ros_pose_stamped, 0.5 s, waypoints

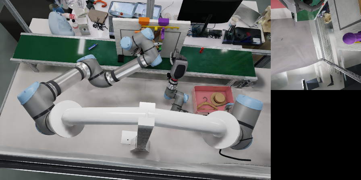R 668 -209 401, 83 51 23, 2 -44 90, 41, tips -34 101 203, -33 158 204, -24 122 123, -46 121 109, -64 115 91. L 667 -100 452, 72 -69 4, 2 -4 -100, 49, tips 39 99 200, 35 161 201, 26 121 119, 47 120 105, 66 113 87. Camera -203 24 1623, 40 3 -92, 8 -100 0
right_pose: {position: {x: 0.6679, y: -0.2089, z: 0.4010}, orientation: {x: 0.402, y: 0.472, z: 0.746, w: 0.242}}
right_gripper: {position: 0.0408}
right_thumb: {thumb_x: -0.0344, thumb_y: 0.1012, thumb_z: 0.2031}
right_index: {index_x: -0.0329, index_y: 0.1576, index_z: 0.2037}
right_middle: {middle_x: -0.0244, middle_y: 0.1216, middle_z: 0.1232}
right_ring: {ring_x: -0.0455, ring_y: 0.1210, ring_z: 0.1088}
right_little: {little_x: -0.0639, little_y: 0.1151, little_z: 0.0905}
left_pose: {position: {x: 0.6673, y: -0.1000, z: 0.4516}, orientation: {x: -0.276, y: 0.634, z: -0.665, w: 0.281}}
left_gripper: {position: 0.0489}
left_thumb: {thumb_x: 0.0390, thumb_y: 0.0988, thumb_z: 0.1996}
left_index: {index_x: 0.0349, index_y: 0.1614, index_z: 0.2009}
left_middle: {middle_x: 0.0262, middle_y: 0.1210, middle_z: 0.1194}
left_ring: {ring_x: 0.0474, ring_y: 0.1199, ring_z: 0.1052}
left_little: {little_x: 0.0657, little_y: 0.1133, little_z: 0.0872}

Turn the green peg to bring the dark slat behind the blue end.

right_pose: {position: {x: 0.6679, y: -0.2090, z: 0.4012}, orientation: {x: 0.402, y: 0.472, z: 0.746, w: 0.242}}
right_gripper: {position: 0.0483}
right_thumb: {thumb_x: -0.0345, thumb_y: 0.1018, thumb_z: 0.2028}
right_index: {index_x: -0.0330, index_y: 0.1571, index_z: 0.2035}
right_middle: {middle_x: -0.0243, middle_y: 0.1216, middle_z: 0.1231}
right_little: {little_x: -0.0640, little_y: 0.1150, little_z: 0.0907}
left_pose: {position: {x: 0.6191, y: -0.1009, z: 0.4496}, orientation: {x: -0.275, y: 0.634, z: -0.666, w: 0.281}}
left_gripper: {position: 0.0570}
left_thumb: {thumb_x: 0.0391, thumb_y: 0.0993, thumb_z: 0.1994}
left_index: {index_x: 0.0351, index_y: 0.1608, index_z: 0.2008}
